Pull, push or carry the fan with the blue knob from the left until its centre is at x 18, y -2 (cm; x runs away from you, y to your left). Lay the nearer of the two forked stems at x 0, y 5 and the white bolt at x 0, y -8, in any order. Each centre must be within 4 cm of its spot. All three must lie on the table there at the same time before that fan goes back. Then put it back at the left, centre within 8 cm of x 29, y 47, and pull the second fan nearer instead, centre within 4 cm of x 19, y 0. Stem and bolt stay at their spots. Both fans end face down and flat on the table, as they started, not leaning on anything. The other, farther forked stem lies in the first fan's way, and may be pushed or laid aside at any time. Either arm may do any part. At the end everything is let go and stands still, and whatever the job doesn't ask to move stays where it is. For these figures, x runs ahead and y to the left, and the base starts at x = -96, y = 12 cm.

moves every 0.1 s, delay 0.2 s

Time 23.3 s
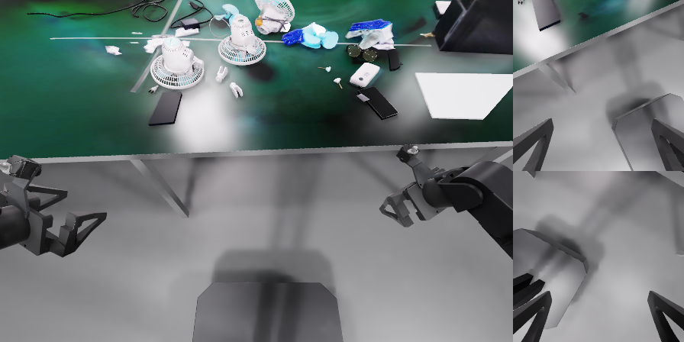C560 R582623302486595527588500548099e629574221 L419598292529575560590500456099e392567187

B520497500
B520497500
B520498500
B520498500
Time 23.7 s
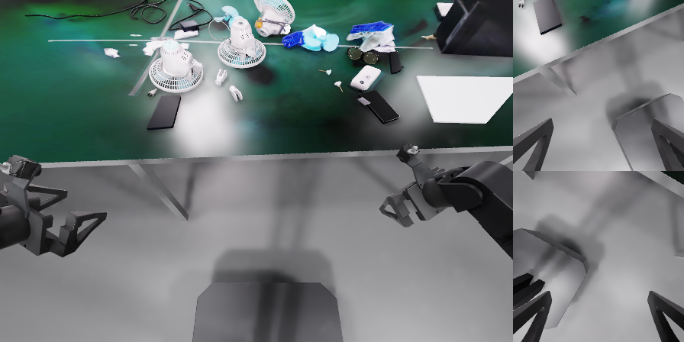C560 R579626302486595527588500548099e626578221 L416602292529575560590500456099e388570187

B521498500
B521498500
B521498500
B521498500
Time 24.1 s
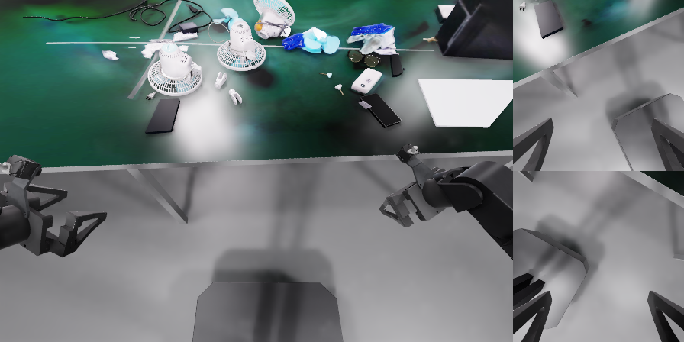C560 R581626304486595527587500549099e629578224 L418602294529575560590500456099e391571188

B520498500
B520498500
B520498500
B520498500
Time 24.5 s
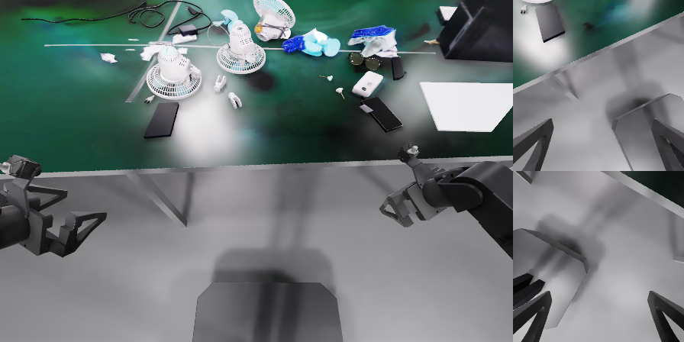C560 R583625302486595526587500549099e631577221 L420600290529575560590500457099e394569185

B521498500
B521498500
B521498500
B521497500
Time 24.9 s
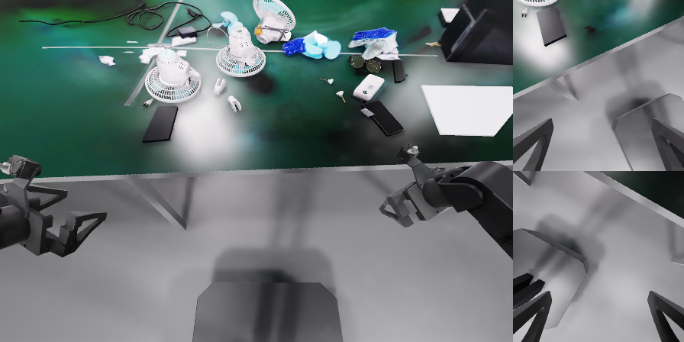C560 R580624303485595526587500549099e627576223 L416600292529575560590500457099e390568186

B520497500
B520497500
B520498500
B520498500
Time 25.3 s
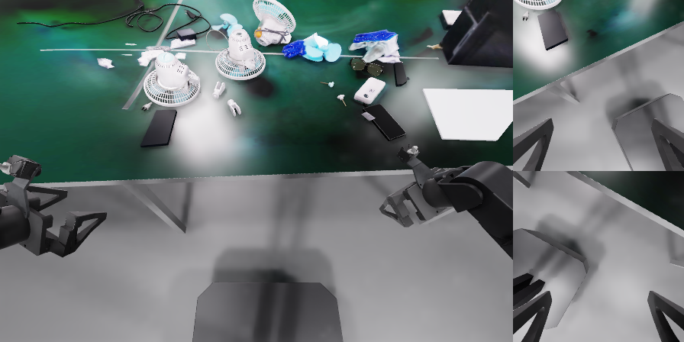C559 R581624306485595526587500549099e628576225 L417599295529575560590500457099e391568189

B521498500
B521498500
B521498500
B521498500
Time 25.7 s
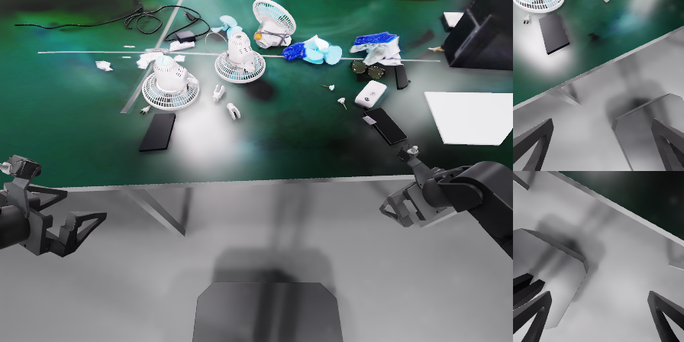C560 R581625303485595526587500549099e629577223 L418601291528575560590500457099e392570185

B520498500
B520498500
B520498500
B520498500
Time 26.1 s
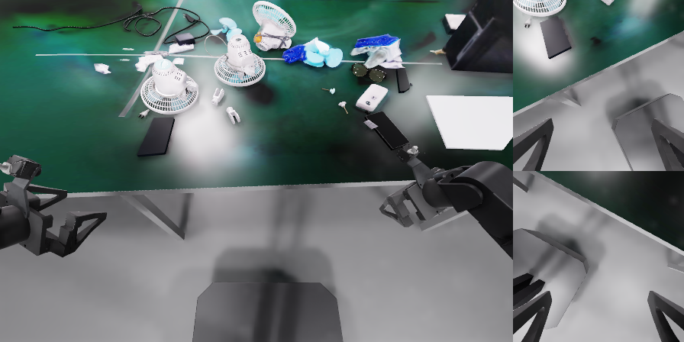C559 R580625303486595527587500548099e627577222 L417601292529575560590500456099e390570187

B521498500
B521498500
B521498500
B521498500
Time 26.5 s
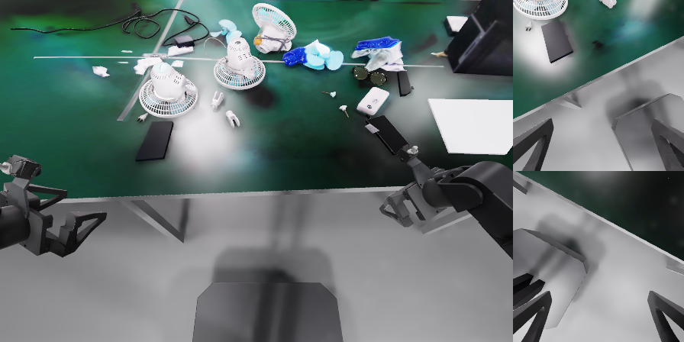C560 R582623305486595527587500548099e629574224 L419598294529575560590500456099e392567189

B521497500
B520497500
B520497500
B520498500
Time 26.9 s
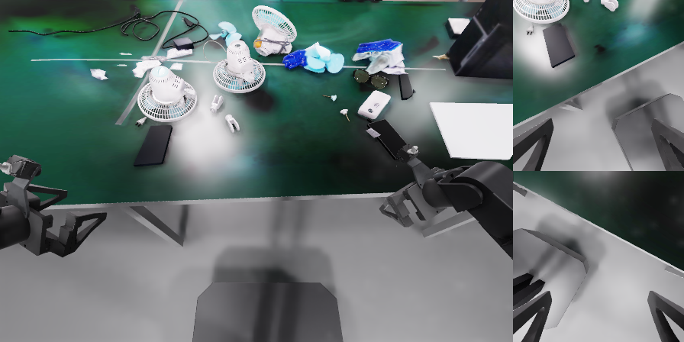C559 R582625305486595527588500548099e629577224 L419601295529575560590500456099e391570190

B520498500
B521498500
B521498500
B521498500
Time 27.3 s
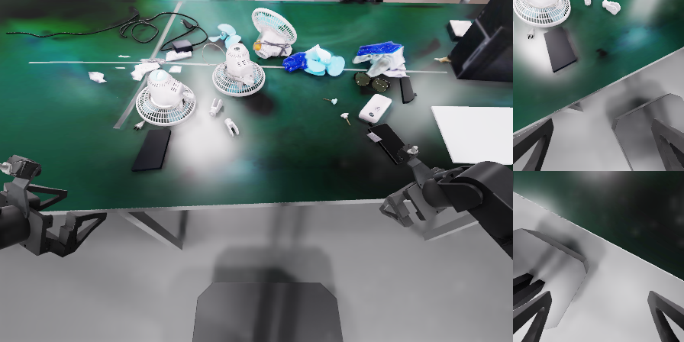C560 R582626301485595526587500550099e631578220 L419602288528575560590500457099e394571182

B521498500
B520498500
B520498500
B520498500
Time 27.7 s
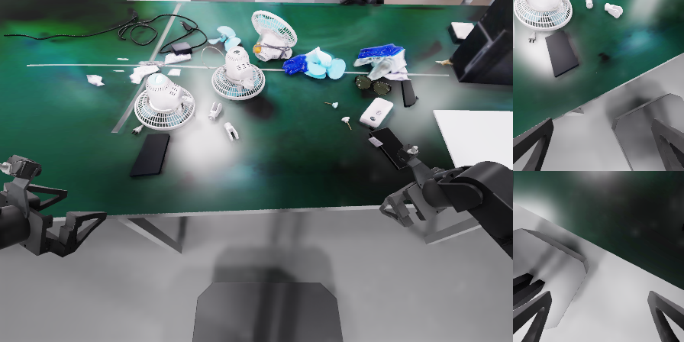C559 R582625304485595526587500549099e630577223 L419600292529575560590500457099e393569186

B520498500
B521498500
B521498500
B521498500
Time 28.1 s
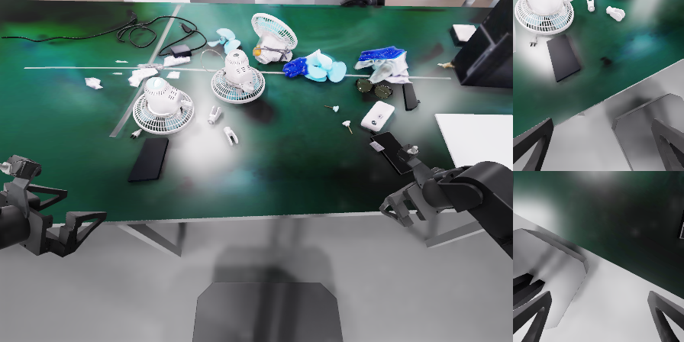C560 R578625303485595526587500549099e626577222 L415600291528575560590500457099e389569185

B521497500
B520497500
B520497500
B520498500
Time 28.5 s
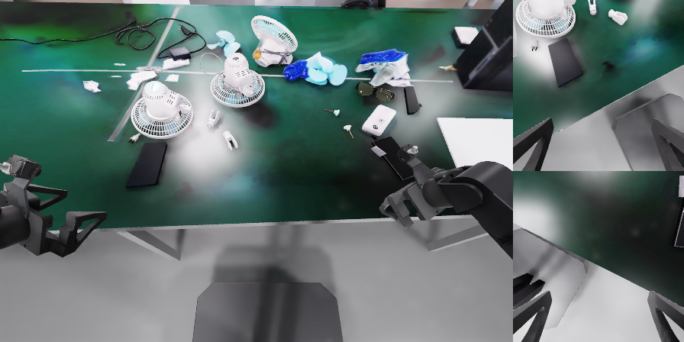C560 R581626301486595527588500548099e628578220 L418602290529575560590500456099e391571185

B520498500
B521498500
B521498500
B521498500
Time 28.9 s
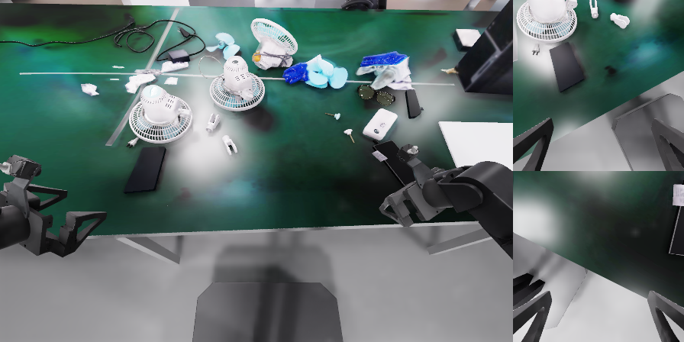C560 R581627300485595526587500549099e628579220 L417602288529575560590500457099e391571183

B521498500
B521498500
B520498500
B520498500
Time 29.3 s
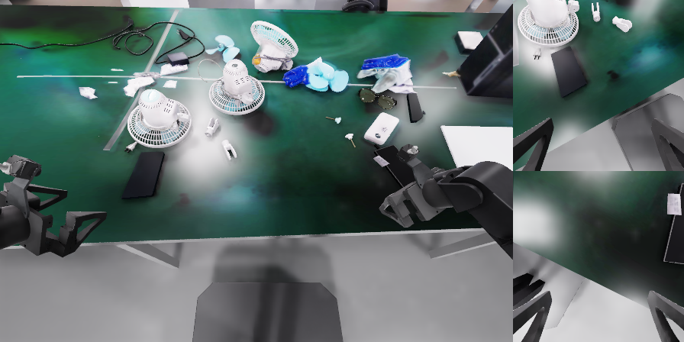C560 R581625306485595526587500549099e629577225 L418600294528575560590500457099e392569188

B520498500
B520498500
B521498500
B521498500
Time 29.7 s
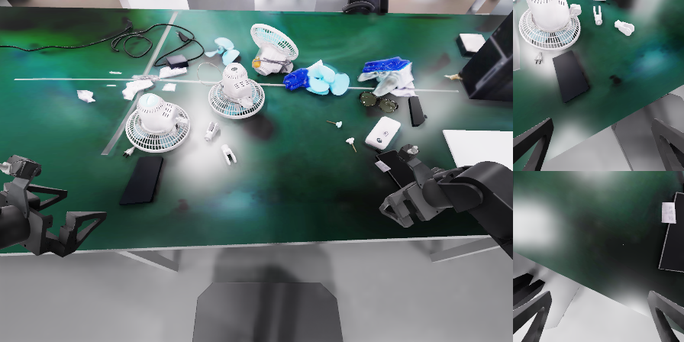C560 R581626303486595527588500548099e628578222 L418601293529575560590500456099e390570188

B521498500
B521497500
B520497500
B520497500
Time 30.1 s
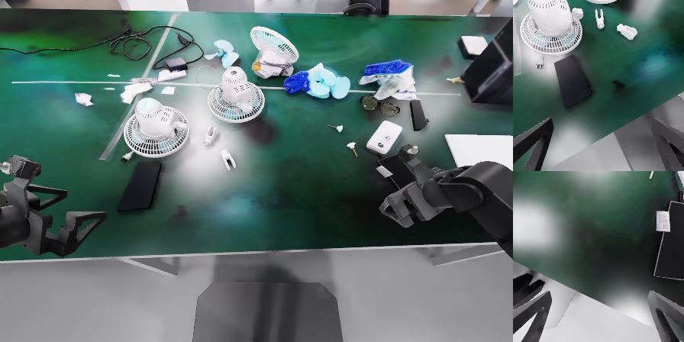C560 R581624304486595527588500548099e628576223 L417599294529575560590500456099e390568188

B520498500
B520498500
B521498500
B521498500
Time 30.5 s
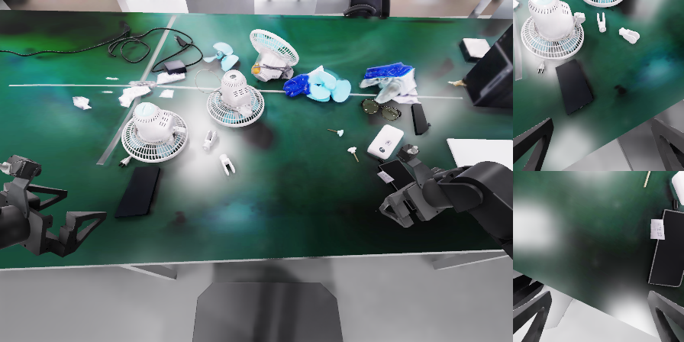C559 R581625306485595526586500550099e630577226 L418601292528575561591500458099e393569186

B521498500
B521498500
B520498500
B520498500
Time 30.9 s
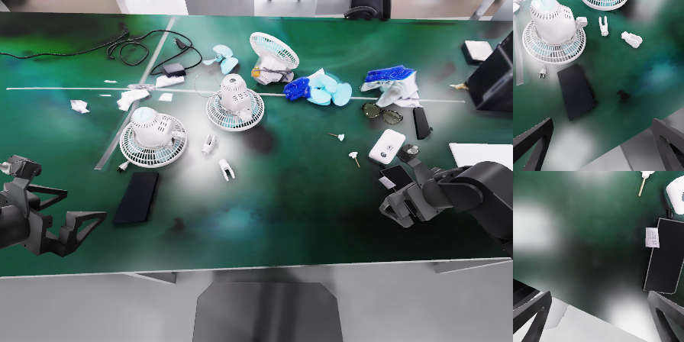C560 R577627304486595527587500549099e624578223 L414602293529575560590500456099e387571187

B520498500
B520498500
B521498500
B521498500
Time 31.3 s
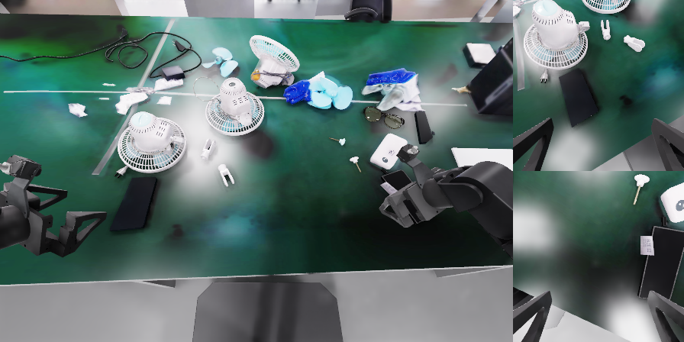C559 R579624302486595527588500547099e625576221 L416599293530575560589500455099e388568188

B521498500
B521498500
B520497500
B520497500
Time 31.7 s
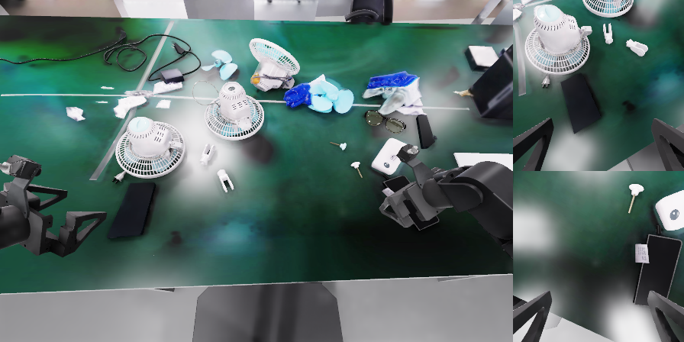C559 R576624306485595526587500549099e624576225 L413600294529575560590500457099e387569189

B520497500
B520498500
B521498500
B521498500
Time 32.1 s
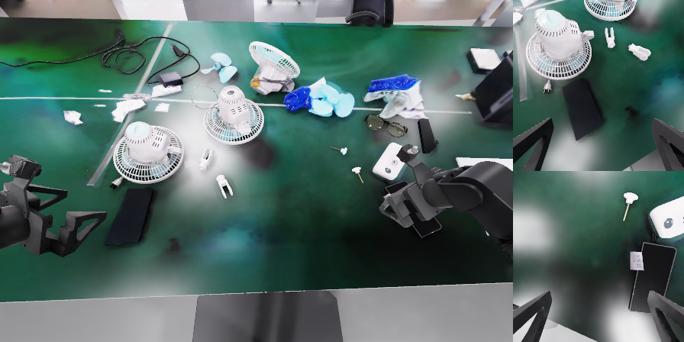C559 R579624302486595527588500548099e627576221 L416599291529575560590500456099e389568186

B521498500
B521498500
B520498500
B520498500
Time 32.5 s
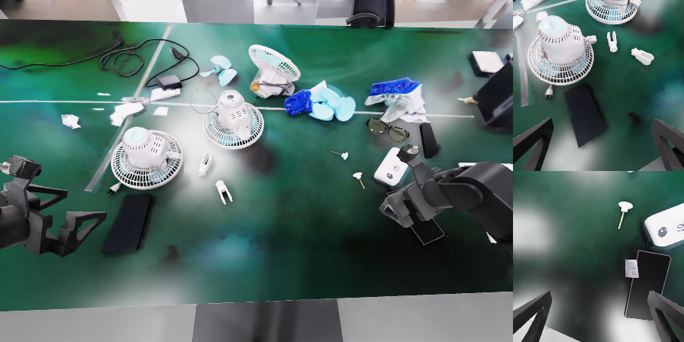C559 R581627302485595526587500549099e628579221 L417603290529575560590500457099e391572185

B520498500
B520498500
B521498500
B521498500
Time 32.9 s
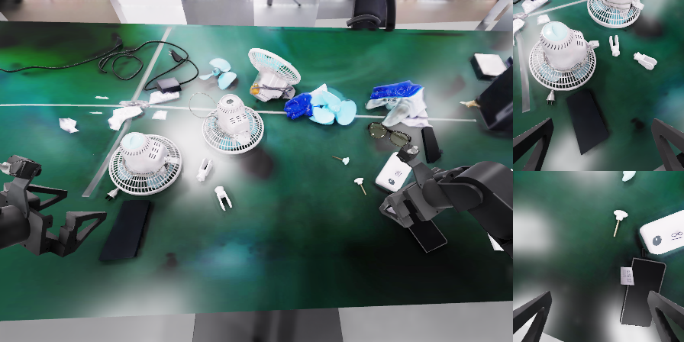C560 R580626303485595526587500550099e628578223 L417601290528575560591500458099e392570184

B521498500
B521498500
B520497500
B520497500
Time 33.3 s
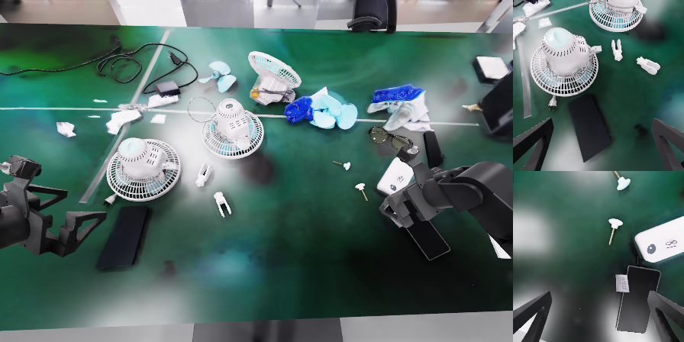C559 R582625304485595526587500550099e631577223 L419601291528575560591500457099e394569185

B520497500
B520498500
B521498500
B521498500
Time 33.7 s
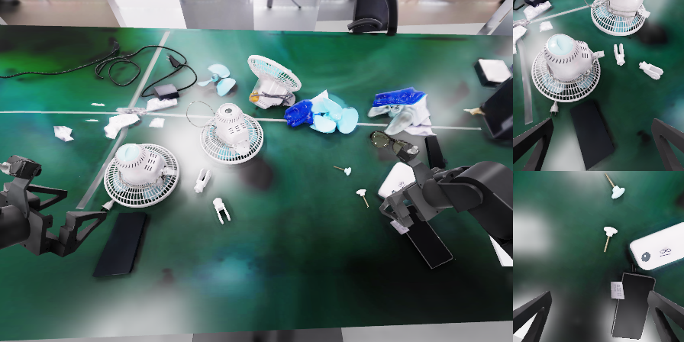C560 R582624303486595527588500548099e629576222 L418600293529575560590500456099e392569187

B521498500
B521498500
B521498500
B520498500
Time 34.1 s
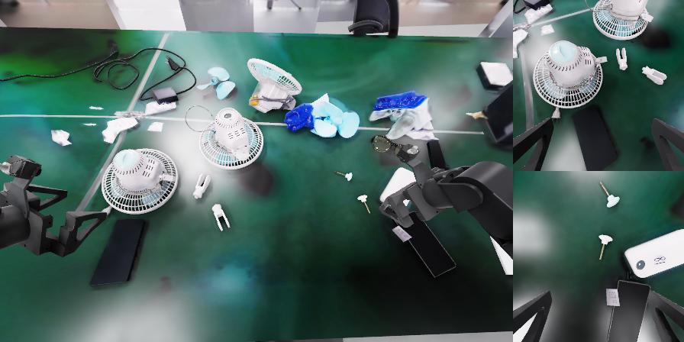C560 R581626304485595526587500550099e629578224 L418602291528575560591500458099e393570185

B520498500
B520498500
B520498500
B521498500
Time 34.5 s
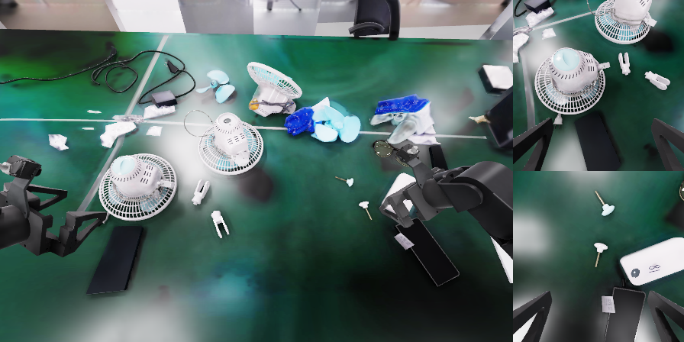C559 R579627308485595526587500550099e628579228 L416603294528575561591500458099e391572189

B516498500
B511498500
B506498500
hold
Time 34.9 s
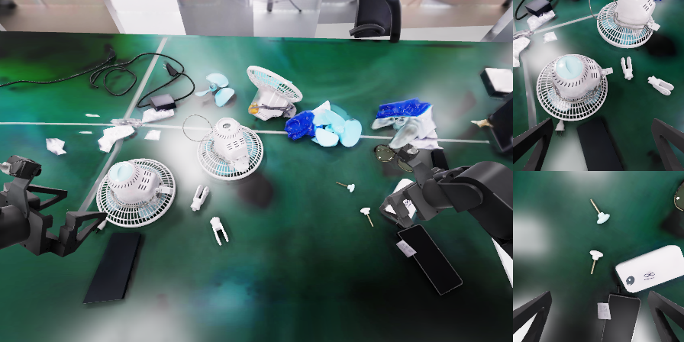C560 R586626304485595526587500549099e634578223 L423601292529575560590500457099e397570187

hold
hold
R499502501499501500500 L499502507497506504500
R498505502499503500500 L498504513495513508500
R496507504499504500492 L496505520495517510500
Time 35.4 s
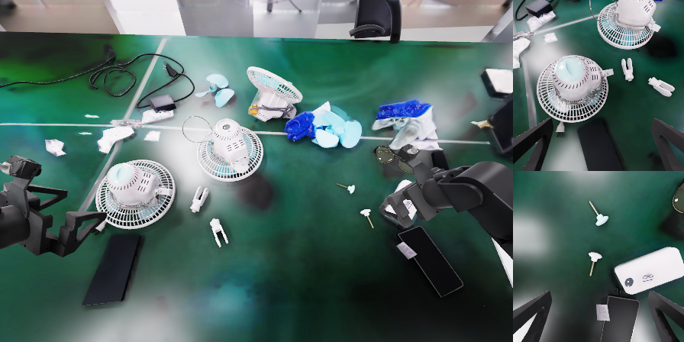C560 R586626304486595526587500549099e633578223 L423601292529575559590501456099e395569188

R494509505499503500492e498503510 L494508519494515509500
R493511505498503500492e499502512 L494511517493515509500
R497512505498503499500 L494510518493515509500
R500512506498504499494 L493510519493515509500
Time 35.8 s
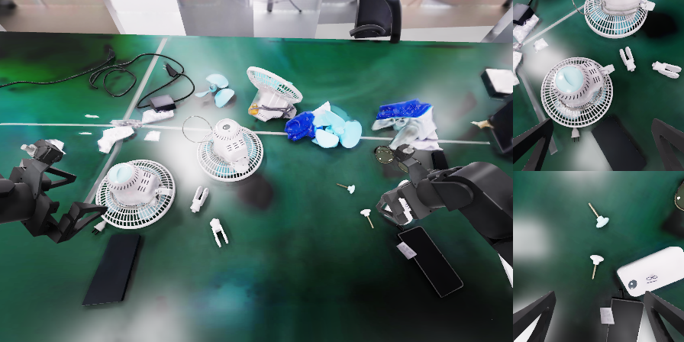C560 R584628305486596526589501545090e632579225 L422602299530582548576509436099e385563202

R498514506498504499500 L494509519494514509500
R493514506498504500494e494506512 L493509519493514509500
R493514506498504500500e496504513 L493509519493515509500
R496513506498503499494 L492509520494514509500
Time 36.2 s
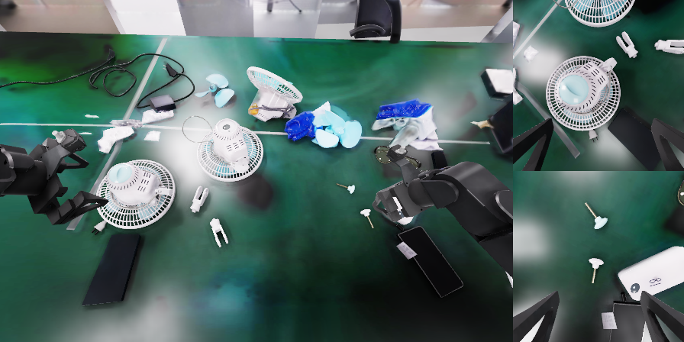C560 R583631306489596525591500541083e631580228 L422604305529590534557513419099e379556219

R498514506498504499500 L492509520494513509500
R496515505498504499493 L493510519494514510500
R494515504498504500495 L496510521494514509500
R496514504498504500494e496503509 L500513520494514507500
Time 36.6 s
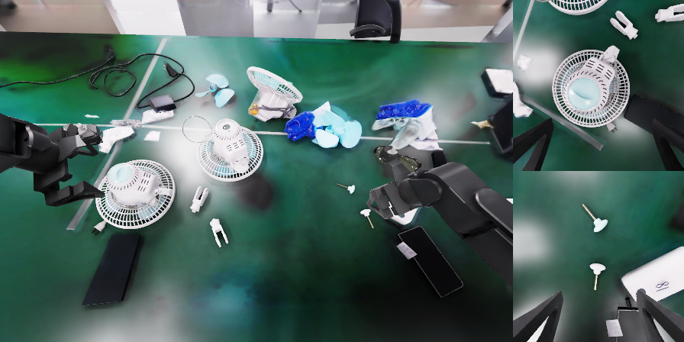C560 R582635308491597523593500537075e630582231 L419606312521596521535513407099e378554234

R498514503498504500500e497501510 L502516519493514507500
R500512502498503499494 L500517517494513508500e509496538
R502511501498504499495 L502516514495511506500e508493533
R501509501498503499500 L501512508495509505500
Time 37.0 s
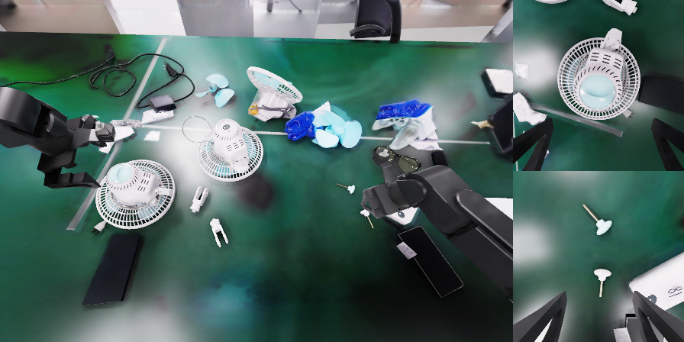C560 R580639309492597522595501533067e628584233 L417609319511599510512509401099e381554248

R498508502 L502513505495508505500
R498507502499502500500e499500507 L505514503496509505500
R499507502499503500500e500499508 L505513502496509505500e506495518
R500505501 L505510502497507503500e503491516
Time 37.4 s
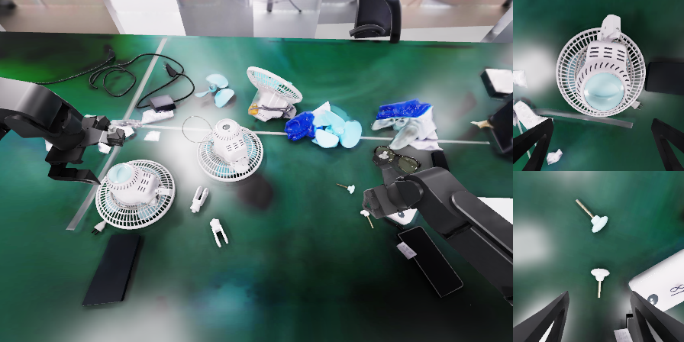C560 R581642308493598521596500529063e627584234 L416612321504600504498504400099e383552257

R504505502499502499492 L501507502498505503500
R504506502499501499492 L500509501499502502500
R503505502 L501509499
R502504502 L505507500e501497505
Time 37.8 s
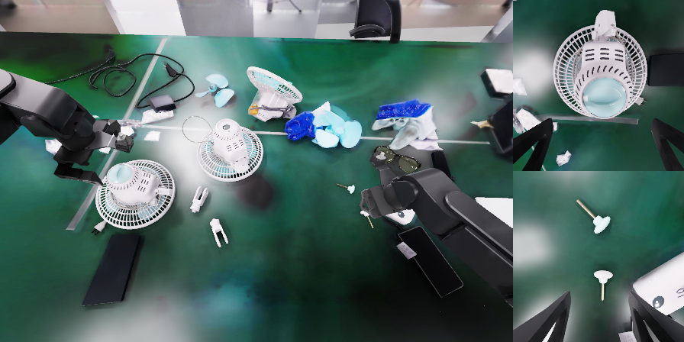C560 R580643308494598520596501528057e627584235 L416615322499600501489501401099e384550261

R502503502 L506506500e501497506
R502503502e502498504 L501503499
R502502502 L501500502
R503502502
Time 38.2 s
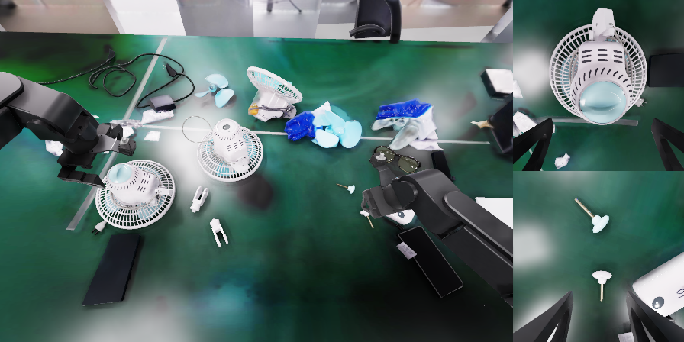C560 R580644308494598520596501528055e627584236 L417617322499600500489500401099e384550262

R505501501 L503501501
R503501501
hold
hold
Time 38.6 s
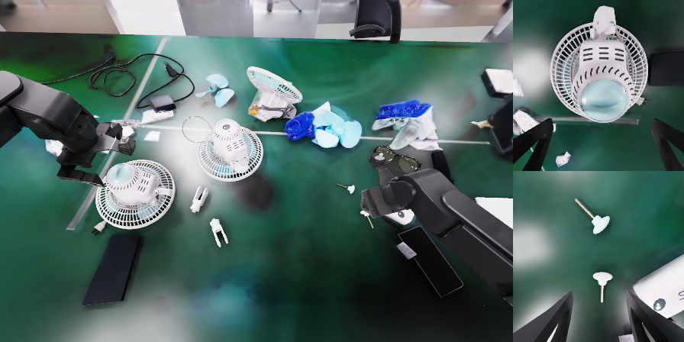C560 R580644309494598520596500528055e627584236 L416617322498600500489500401099e384550262

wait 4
R501507499 L503508500
R502514499 L506515499
R502522497 L506523499
R499525496 L505528497499501499500e506509504
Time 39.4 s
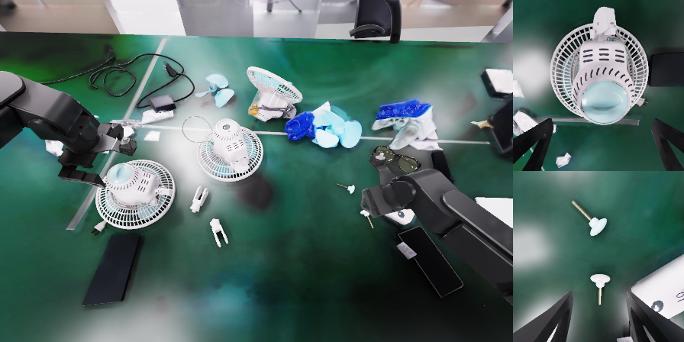C560 R581645310494598521596500527055e627584237 L417618322498600501488501401099e385550263

R496526495 L502528498e504505505
R492526495 L497525497
R493523495 L498521499
R495520495 L502522497
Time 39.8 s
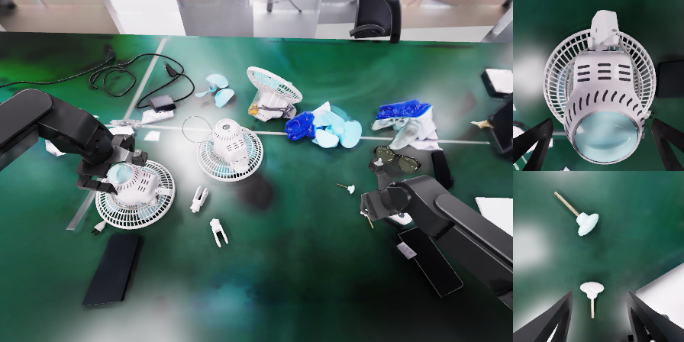C560 R583653310495598521596499527055e626585237 L418627322499600501487501401099e387554264

R495515496 L501518496e503499506
R493512496 L500513497e501494507
R492508496499500501460 L496505497498500502460
R492505497500500501460 L493500500500499502460
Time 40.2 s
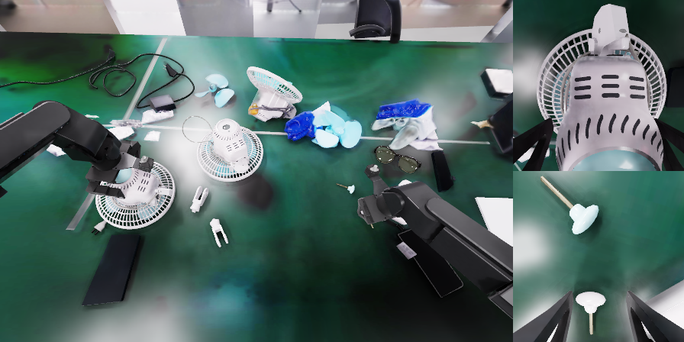C560 R583658309495598520596499527055e625586237 L420635322500600501487501401099e388555265

R495505497500500500460 L494500500500499501460
R496505496499500500473 L494500499500499501460
R495505495499500501473 L494500499500499501460
R495505495499500501473 L494500499
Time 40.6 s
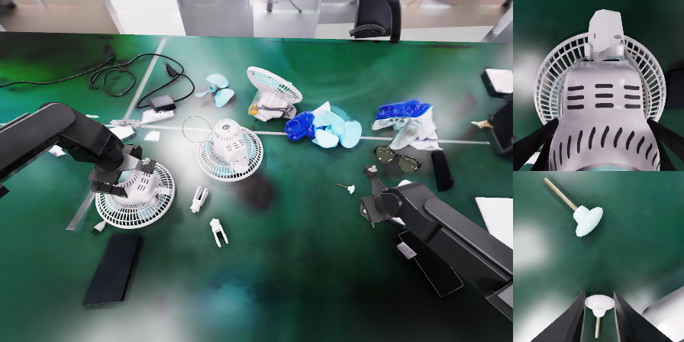C560 R582659310495598521596499527028e624587237 L420635322500600500487500401087e388555266

R495493496 L495490499
R495482497 L495479499
R494472498 L495469501
R495464501 L496462507
R500475500 L499471509504502500490e493480502
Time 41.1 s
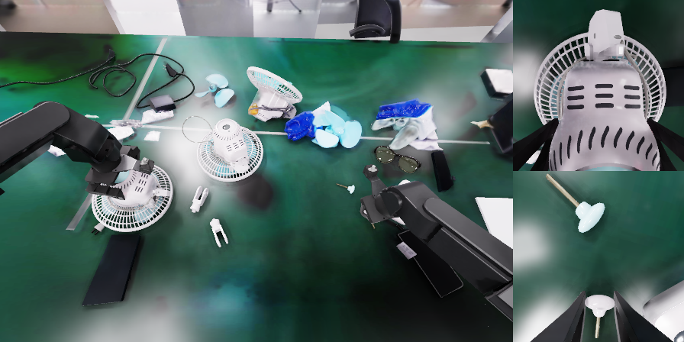C560 R581656309495598518596500526028e624586237 L419633319499600497489497401087e387553266

R500487501 L500486506503502500490e496487503
R499495499 L500495502
R499496498 L500496501
R499496498 L500494503
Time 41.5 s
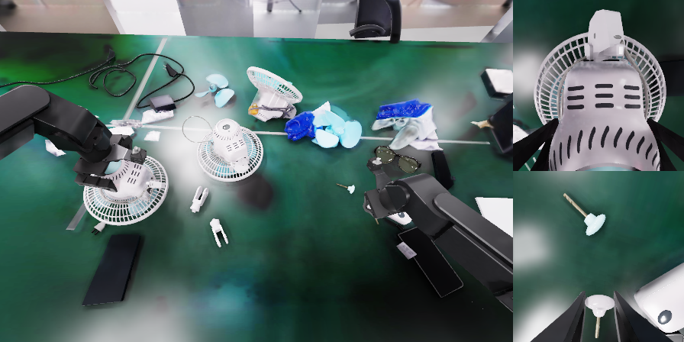C560 R581650309495598520596500527028e626585237 L419625321499600499488498401087e385548266

R499496498 L500494503
R500497498 L500494504
R501499498 L499495504
R500500498 L499496503
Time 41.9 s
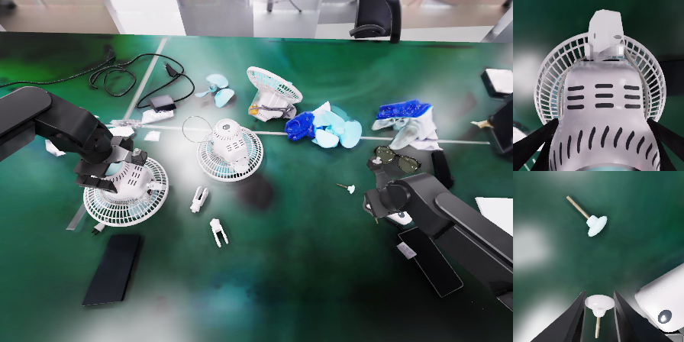C560 R581649310494598520596500527028e626585237 L419625321499600498487498401087e385548266

L500497502
L499499501
L500499501
hold
